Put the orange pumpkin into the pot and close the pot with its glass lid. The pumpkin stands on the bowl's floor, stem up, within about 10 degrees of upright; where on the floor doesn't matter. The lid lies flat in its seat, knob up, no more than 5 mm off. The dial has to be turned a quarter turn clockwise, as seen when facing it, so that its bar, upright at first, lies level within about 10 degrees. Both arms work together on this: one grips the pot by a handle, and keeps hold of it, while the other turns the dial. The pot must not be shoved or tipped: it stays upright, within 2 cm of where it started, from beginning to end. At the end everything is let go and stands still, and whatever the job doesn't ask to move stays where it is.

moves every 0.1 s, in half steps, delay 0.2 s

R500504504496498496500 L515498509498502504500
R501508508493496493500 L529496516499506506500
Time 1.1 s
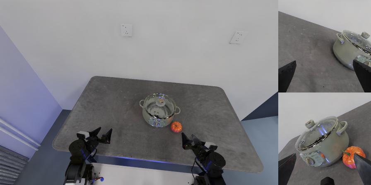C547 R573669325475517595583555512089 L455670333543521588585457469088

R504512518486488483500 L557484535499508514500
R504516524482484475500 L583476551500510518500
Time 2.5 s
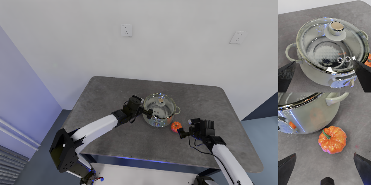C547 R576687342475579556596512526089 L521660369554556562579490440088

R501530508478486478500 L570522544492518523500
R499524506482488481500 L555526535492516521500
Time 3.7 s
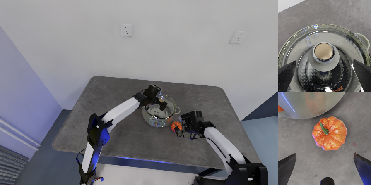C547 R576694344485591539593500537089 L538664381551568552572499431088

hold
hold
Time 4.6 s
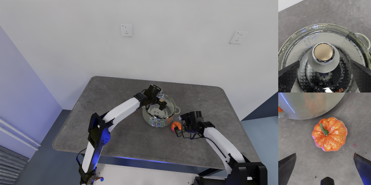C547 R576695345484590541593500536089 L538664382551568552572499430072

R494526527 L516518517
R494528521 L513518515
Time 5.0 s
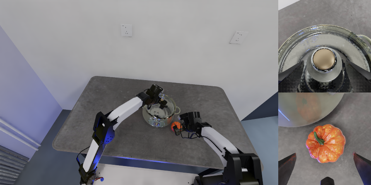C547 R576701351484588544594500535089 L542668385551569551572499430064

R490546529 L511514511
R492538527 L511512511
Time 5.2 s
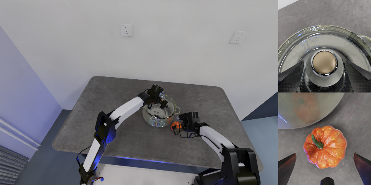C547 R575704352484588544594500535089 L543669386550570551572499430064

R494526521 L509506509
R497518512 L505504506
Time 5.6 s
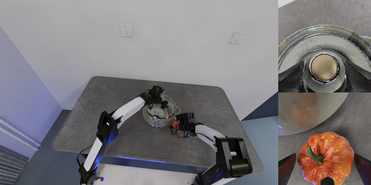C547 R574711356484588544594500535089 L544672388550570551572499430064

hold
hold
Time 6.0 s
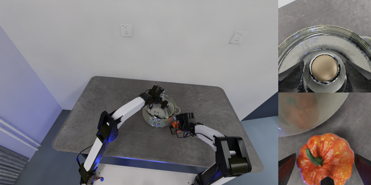C547 R574712357484588545594500534089 L544672388550570551572499430064

R500502500500500500460 L500498500500500500460
R500500500500500500460 L500494498500500500460
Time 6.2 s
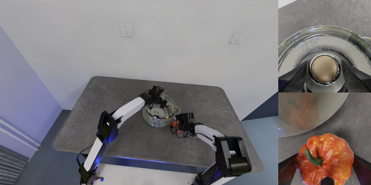C547 R574712357484588545594500534079 L544672388551569551572499430047

R500500500500500500460 L500496500500500500460
R500500500500500500460 L502496500502500498460
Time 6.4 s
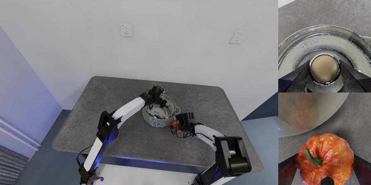C547 R574712357484588545594500534078 L544672388550570551572499430044

R504484498 L502484500
R505466494 L500472500
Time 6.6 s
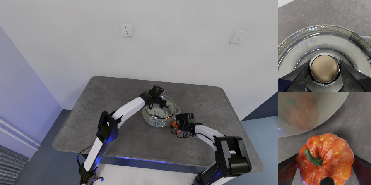C547 R574712357484588545594500534078 L544672388550570551572499430044

R511426489 L500442500
R513400487 L504412504
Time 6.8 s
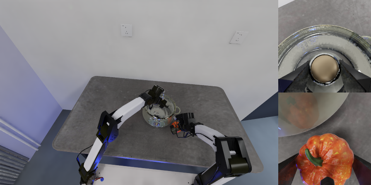C547 R574710357484588545594500534078 L544672388550570551572499430044

R511386487 L486394505505498494490
R507390483 L464396503505496494490
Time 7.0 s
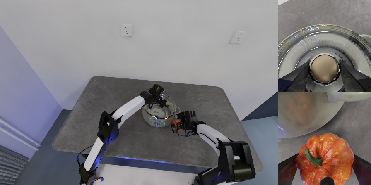C547 R575703356484587546594499534078 L544669388548572549572500430044

R493394493496500502460 L428434502506492495490
R480396504496502502460 L400462503506488495490
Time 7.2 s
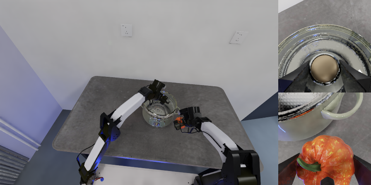C547 R576688356484587547594499534068 L542659387550572549572498430044

R456424530496502500460 L392464505509488493490
R434452552494502501460 L399456513515488489490
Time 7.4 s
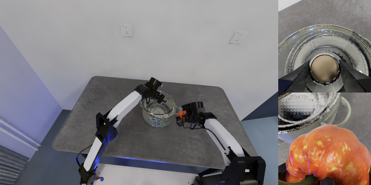C547 R575680357484587547594499534068 L534660386547574548573498432044

R423482563494502501490 L405456510515490489490
R422492569 L406458506513490489490
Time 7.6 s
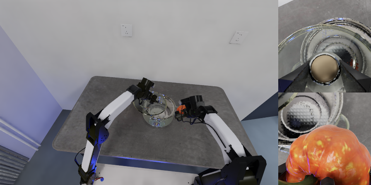C547 R570673362484587547594499534068 L522660386543575550577499436044

R420502573498504500460 L404462506513492491490
R422506575498506500460 L404464506513492491490
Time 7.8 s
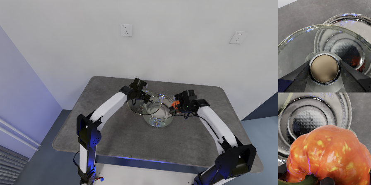C547 R563671369483587546594500534066 L512660386541574553579499439044

R428526571498504498460 L422462507513494491490
R435542566 L438462507513494493490
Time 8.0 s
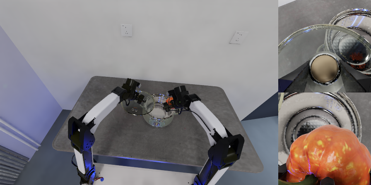C547 R552672378483587546594501534065 L499660385539574554582499443044

R458566550 L466462507513498491490
R477580538 L481464508513500491490
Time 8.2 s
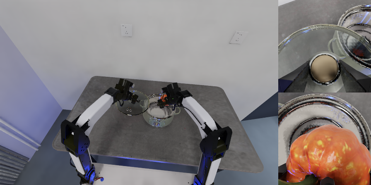C547 R547674383484588545594500533065 L493660385538574555583499445044

R490584529 L497464508513502493490
R494584527 L505464508513502493490
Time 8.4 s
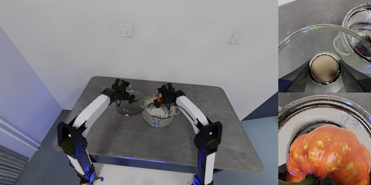C547 R543681387484588544594500533065 L489659385537574556584498446044

R498564518 L509462509513502493490
R499546512 L509462509513502493490
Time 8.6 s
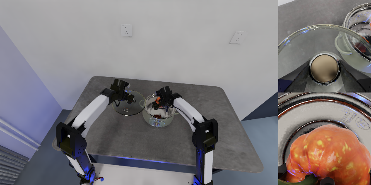C547 R542692389485589544594500533065 L488660385537574556584498446044

R501524508 L509462509513502493490
R503518506 L509462509513502493490
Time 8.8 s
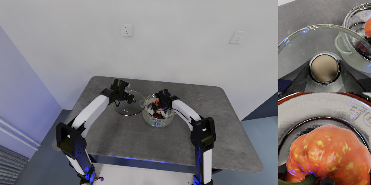C547 R542696390485589544594500533065 L488660385537574556584498446044

R502510504 L507468507511502493490
R502506504 L504480504506502495490
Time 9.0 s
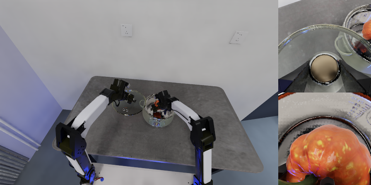C547 R542698390484588544594500533065 L488658385538572558584499446044

R502502504 L502490502
R502502504
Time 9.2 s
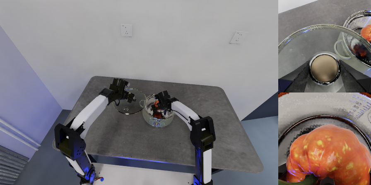C547 R542699390484588545594500533065 L489656386540570559584499445044

R504502504
R502502504
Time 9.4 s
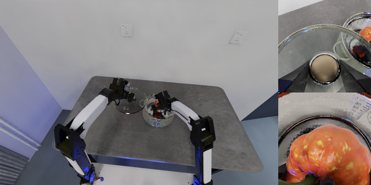C547 R542699390484588545594500533065 L489655386541569560583498445044

hold
hold
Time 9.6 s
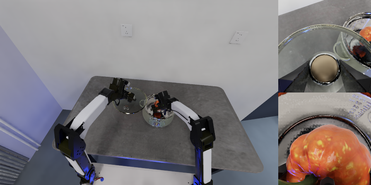C547 R542699391485588545594500533065 L489655386541569560584499445044

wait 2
R500506500
R500514500
R502518498
R502520498
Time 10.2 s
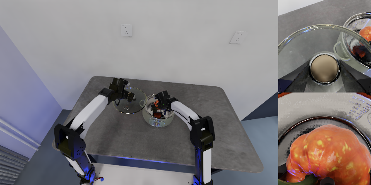C547 R542700391485588545594500533065 L489655386541569560584498445044

R500514498
R500510500
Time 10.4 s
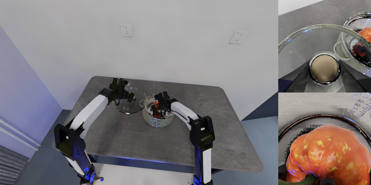C547 R542701391485588545594500533065 L489655386541569560584498445044

R500506498
R500504498
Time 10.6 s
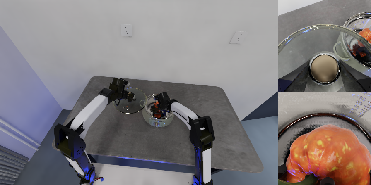C547 R542702391485588545594500533065 L489655386541569560584498445044

hold
hold
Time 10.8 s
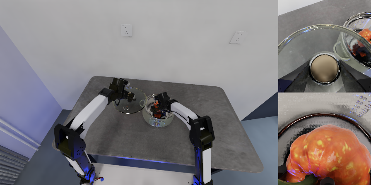C547 R542703391485588545594500533065 L489655386541569560584498445044

hold
R500502498500502500524
R500502498500502500524
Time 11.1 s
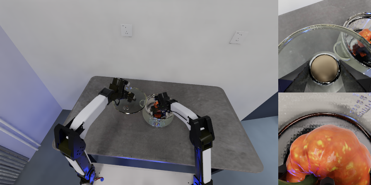C547 R542703391485588545594500533065 L489655386541569560584498445044

R502500500500500500520
hold
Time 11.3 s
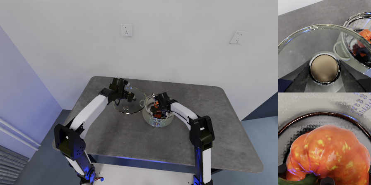C547 R542703391485588545595500532076 L489655386541569560584498445044

hold
R500498498
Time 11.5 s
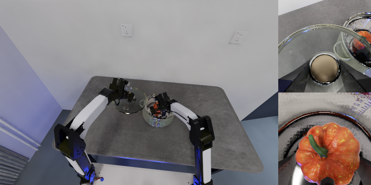C547 R542703391485588545595500532087 L489655386541569560584498445044

hold
R500498498
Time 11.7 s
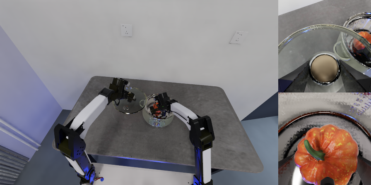C547 R542703391485588545595500532087 L489655386541569560584498445044

R500486498
R502474496502500502500
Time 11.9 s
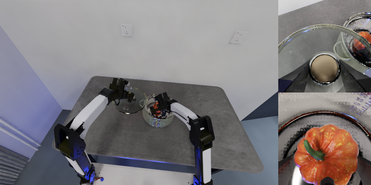C547 R542703391485588545595499532087 L489655386541569560584498445044

R503444490506500501500
R505422486508500503500
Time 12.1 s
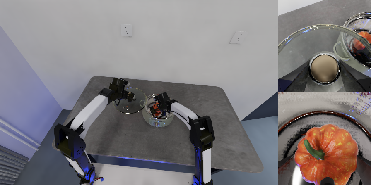C547 R542702390485588545595499532087 L489655386541569560584498445044

R506414481506500503500
R506416479504500502500
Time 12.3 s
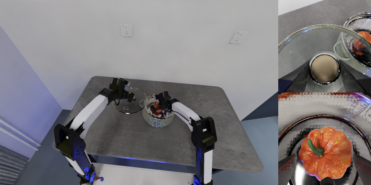C547 R542696390484587547595499532087 L489655386541569560584498445044

R505438484502500502500
R505458488
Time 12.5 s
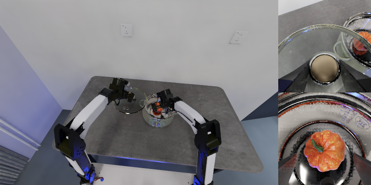C547 R543688388484585550595499532087 L489655386541569560584498445044

R503484492
R501494494
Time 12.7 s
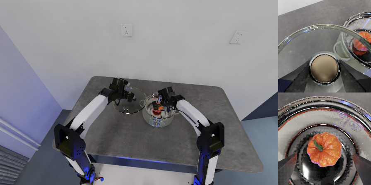C547 R543681387483584551595500532087 L489655386541569560584498445044

R500496498
R498496498
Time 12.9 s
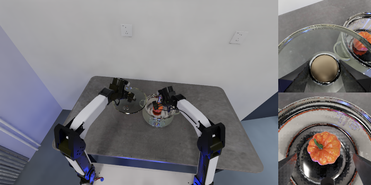C547 R544681387483585551595500532087 L489655386541569560584498445044

R498496498
hold
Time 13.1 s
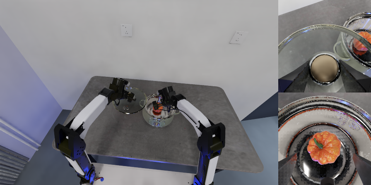C547 R544681386483585550595500532087 L489655386541569560584498445044

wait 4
R503488492506500501500
R509478483510500503500
R528464473515504515500
R543458466514506525500
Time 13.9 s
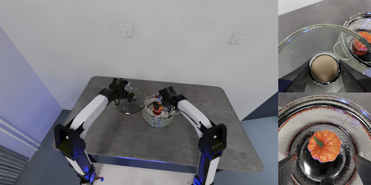C547 R544680385483584551595500532087 L489655386541569560584498445044

R558464473503512540500 L514502501
R561476481493514553500 L528502502500502500490
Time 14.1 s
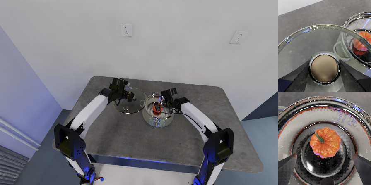C547 R546676381479581555595503532087 L489655386541569560584498445044

R563492483485514560500 L564506502500506500490
R567494482483512560500 L591510502500508500490
